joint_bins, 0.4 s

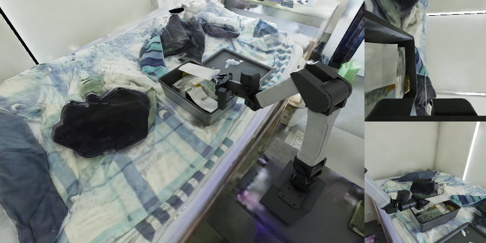R joints -16 106 49 50 -25 -92, 511 -112 160, 98 16 -12, 12 0 99, 1. Camera 70 500 722, 48 -43 -76, -70 -71 -4

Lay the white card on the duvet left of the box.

130 108 105 129 99 124 0
